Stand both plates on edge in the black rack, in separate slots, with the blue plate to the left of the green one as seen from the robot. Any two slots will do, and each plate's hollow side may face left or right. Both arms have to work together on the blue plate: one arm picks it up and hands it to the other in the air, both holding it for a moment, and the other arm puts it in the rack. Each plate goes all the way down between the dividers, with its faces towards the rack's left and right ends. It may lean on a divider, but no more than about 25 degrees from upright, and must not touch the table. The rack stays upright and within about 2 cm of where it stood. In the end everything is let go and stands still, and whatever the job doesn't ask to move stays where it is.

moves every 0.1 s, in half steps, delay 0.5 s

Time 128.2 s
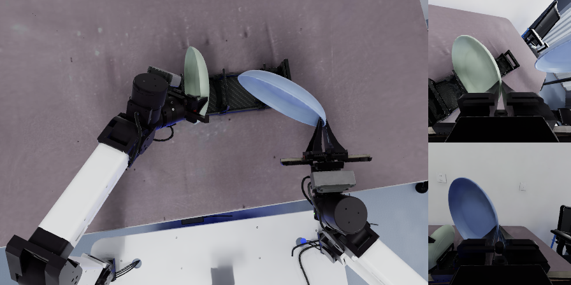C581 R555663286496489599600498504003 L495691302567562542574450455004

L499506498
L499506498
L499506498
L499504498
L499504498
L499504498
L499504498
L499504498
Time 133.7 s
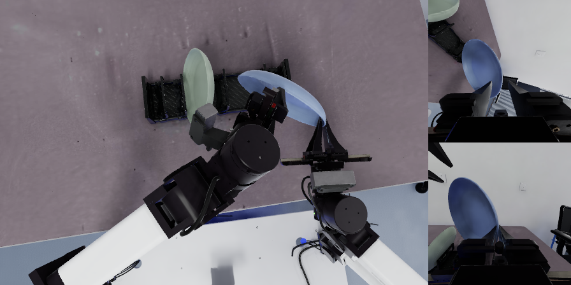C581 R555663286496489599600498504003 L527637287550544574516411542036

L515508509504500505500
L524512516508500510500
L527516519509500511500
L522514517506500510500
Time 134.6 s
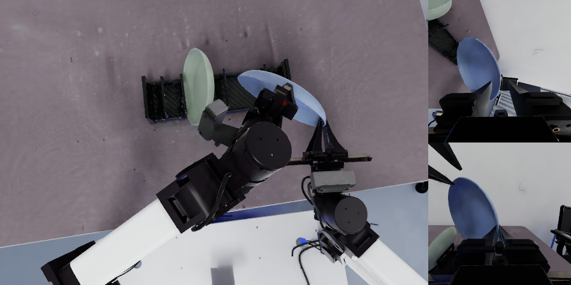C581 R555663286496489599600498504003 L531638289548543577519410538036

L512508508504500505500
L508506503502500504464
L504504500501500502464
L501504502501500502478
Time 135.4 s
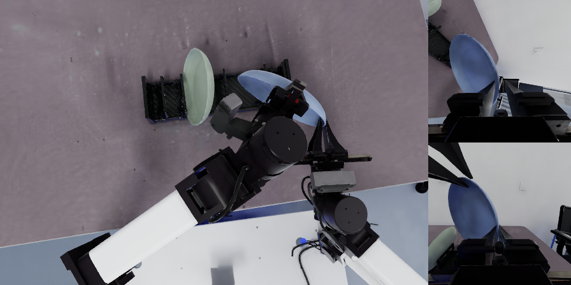C581 R556662286496489599600498504003 L535640292546541578524409534013

hold
hold
hold
R498500501500498500533 L500500500
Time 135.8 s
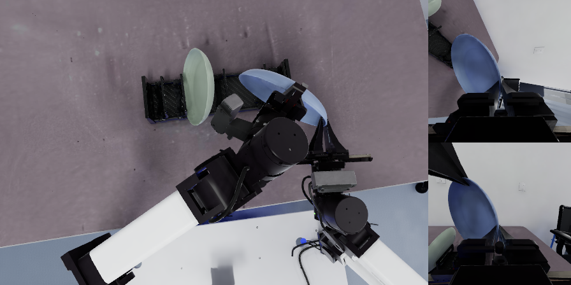C581 R556662287497489599600499503003 L535640292546541578525409533004

R500500500500500500533
R503500471500502500524
R508498441500504500505
R513504453497506499500
R528502469496508495500 L484492502499506503497
R538496471496506495500 L465484510499510503497
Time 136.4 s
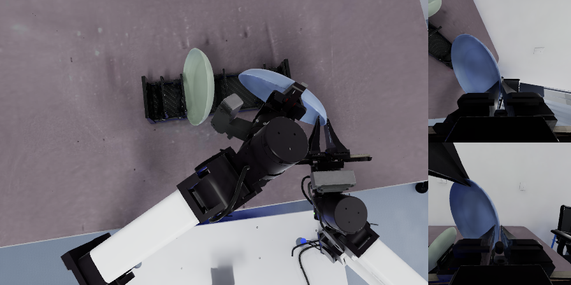C581 R555662287495489599600498505020 L535641293546541579525409533004

R546490479496504495500 L444480516499516507497
R546492492496504495500 L435480520499520509497
R541494500 L435486520500524511497
R522500502 L438490517499526509497
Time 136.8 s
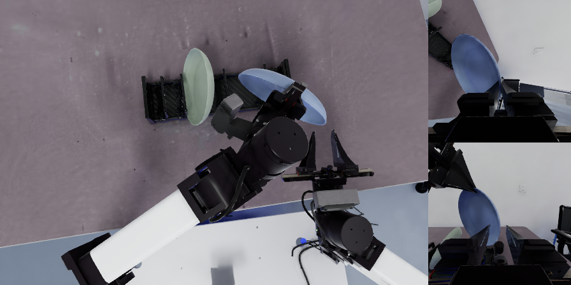C581 R555660278494487599600500506035 L535641293546541579525409533004

R506504500 L438494517499526509497
R500506500 L440494516499526509497
R504502500 L438496517500526511497
R504502500 L437496515500528511497
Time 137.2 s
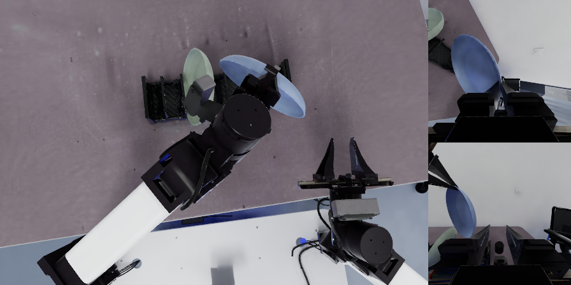C581 R564657275497488599600499503035 L523636297550543575529410532004

R504502500 L434496514502530510497
L462502507500522506497
L464512506501524508497
L456516509499530509497
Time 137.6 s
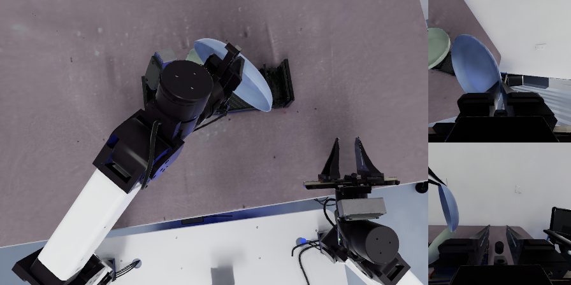C581 R565657275496489599600498504035 L510635303557546568537412529004

L447516513499530509497
L450534510500530511497
L462550503500536511497
L468548502501534508497
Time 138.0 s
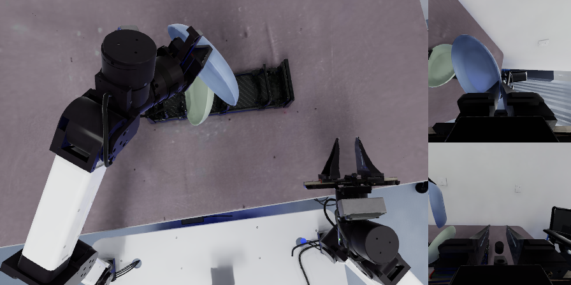C581 R565658275496489599600498504035 L498634306563549561545414524004

L475560502499534509497
L485566495501536508497
L491560495500532506497
L500550494500528506497
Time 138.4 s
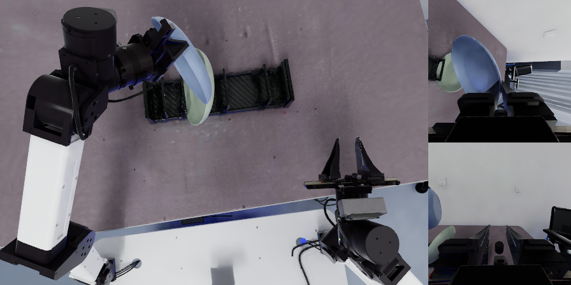C581 R566658275496489599600498504035 L487639310568553551553417517004

L506540489502526504497
L508536488502524504497
L507528491501520502497
L505524491500516500497
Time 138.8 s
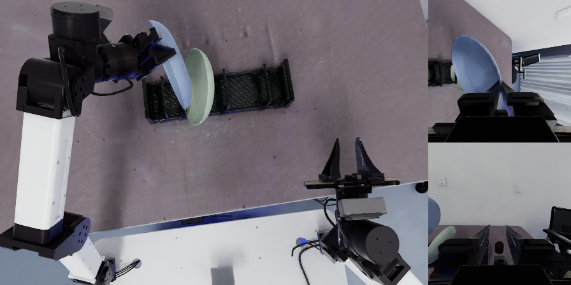C581 R566658275496489599600498504035 L481650312572558538560420508004

L505516491499514498497
L508512493499514498497
L510512492499514498497
L509512490499514498497
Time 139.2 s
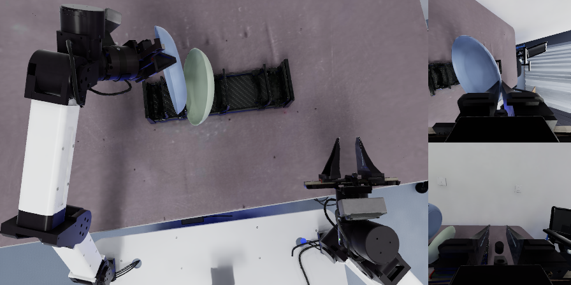C581 R566658275496489599600498504035 L480658311573562529564423500004

L509510490500514500497
L507506491499510498497
L507502491498506496497
L508498493498506496497
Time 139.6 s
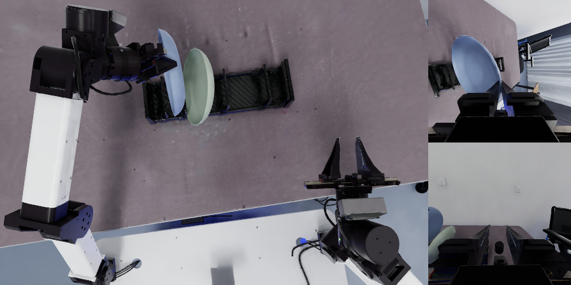C581 R566658275496489599600498504035 L480662311574563524566425496004

L508492494500504496497
L508492493500504496497
L508496494498504496497
L507494495
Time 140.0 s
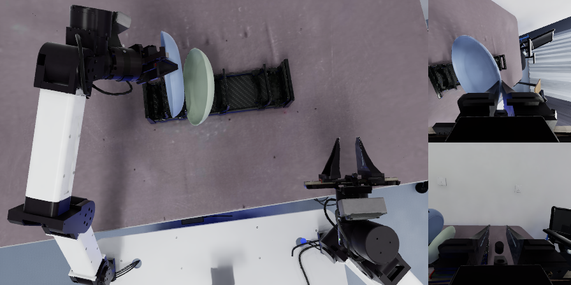C581 R566658275496489599600498504035 L480665310573565521567426493004

L505496496
hold
hold
hold
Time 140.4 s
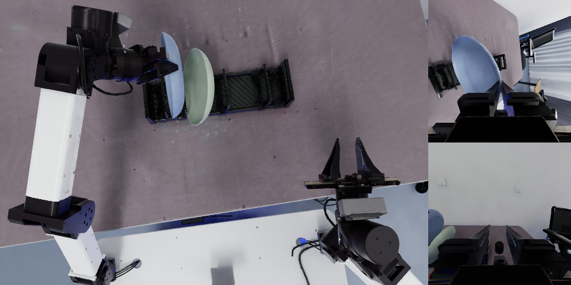C581 R566658275496489599600498504035 L481665310574564520567426493004

hold
hold
hold
hold
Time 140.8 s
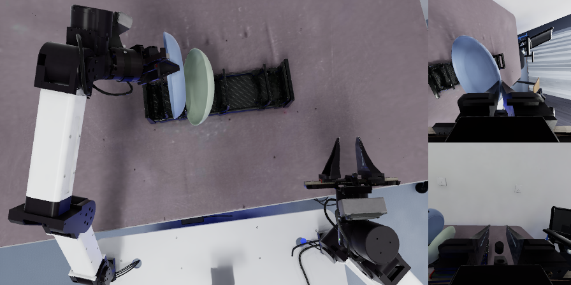C581 R566658275496489599600498504035 L481664310575564519566425492004

L493508499501502497497
L487518499501504497497
L484532502
L486540502
L496546502503502503497
L502544506503500507497
L504538505504500509497
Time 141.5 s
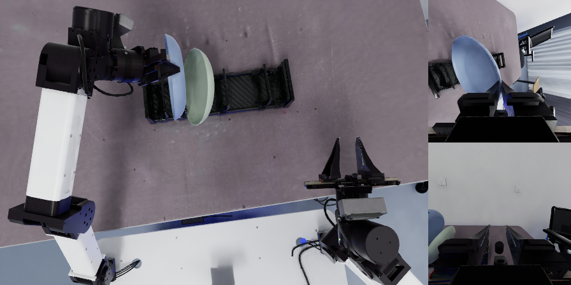C581 R566658275496489599600498504035 L481666309575563517565424492004

L504532505503498512497
L502526506503498512497
L502524504502498510497
L502522504501498508497
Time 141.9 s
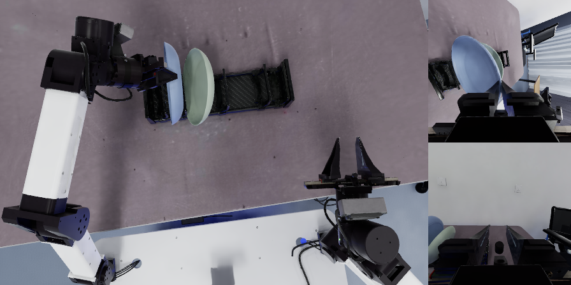C581 R566658275496489599600498504035 L479675309575564516565425492004

L500520504501498508497
L500518504501498508497
L500520504499498509497
L500522504499498509497
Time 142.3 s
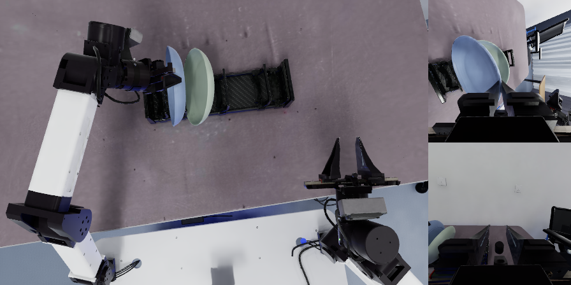C581 R566658275496489599600498504035 L481680309572568516569428491004

L499518503499498507497
L497510503
L495506504
L494506502
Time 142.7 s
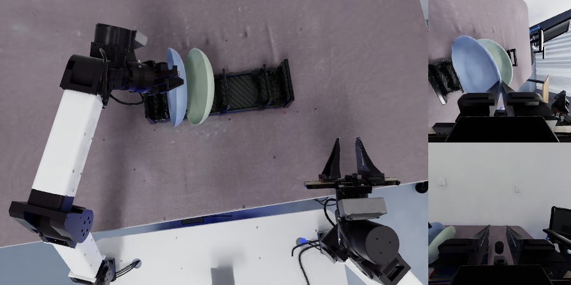C581 R566658275496489599600498504035 L482683309569570516572431491004

L494502502
L494502502
L496502502
hold
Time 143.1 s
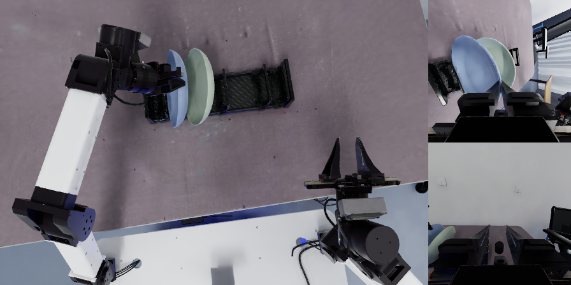C581 R566658275496489599600498504035 L482686309568572515573433491004

hold
hold
hold
L500502500500500500514
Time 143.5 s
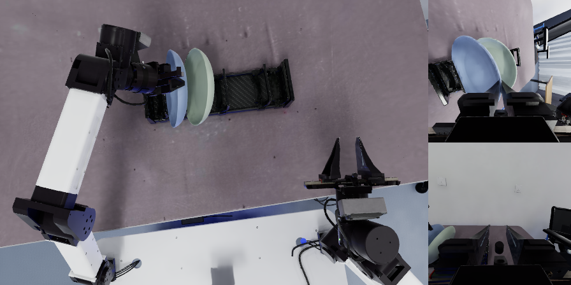C581 R566658275496489599600498504035 L482686309567573515574433491004

L502504499500500500505
L502502499500500500505
L502504499
L502506499498500501508
L504506498498500501507
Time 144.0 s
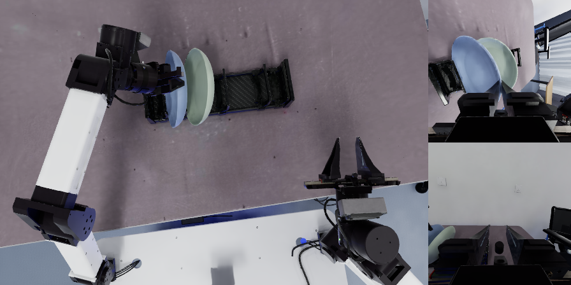C581 R566658275496489599600498504035 L482686309567573515574434492005

L487486495498500501517
L468468489498500501514
L451434486498502501514
L445410481500502500507
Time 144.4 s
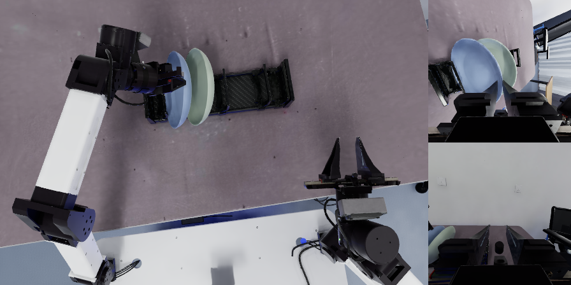C581 R566658275496489599600498504035 L482686309567572516574433491012

L459416480
L477436481494504500500
L491472484492504501500
L498500484489504500500
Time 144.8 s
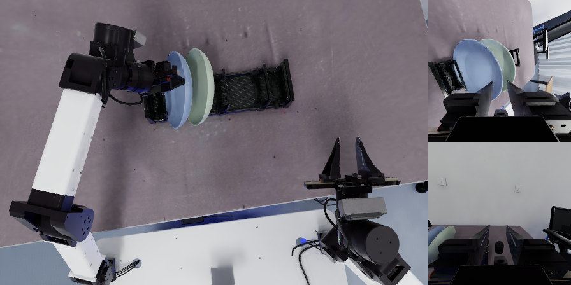C581 R566658275496489599600498504035 L479681309567573516574433492031

L501508491494502500500
L501508497
L501504497
hold
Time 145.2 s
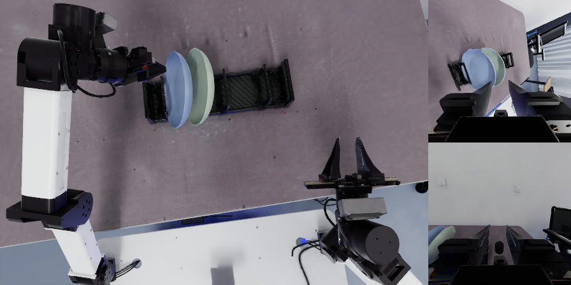C581 R566658275496489599600498504035 L471665308567572519574434490036

hold
hold
hold
hold
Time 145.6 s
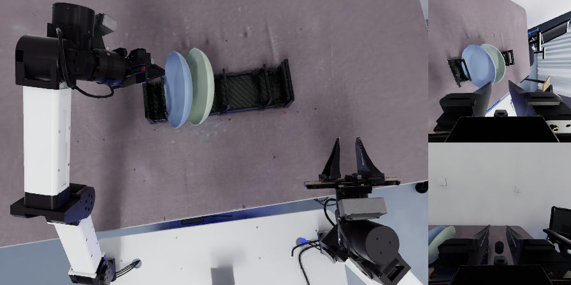C581 R566658275496489599600498504035 L471665307567573516574434492036

hold
hold
hold
hold
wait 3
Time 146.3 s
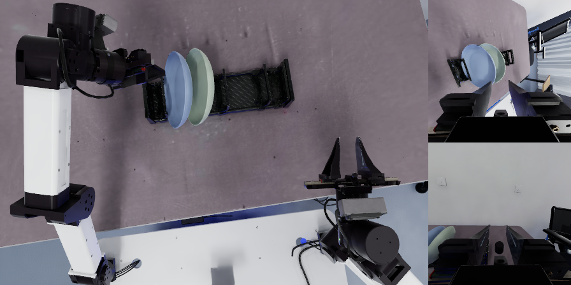C581 R566658275496489599600498504035 L471665307567573515574433492036

done
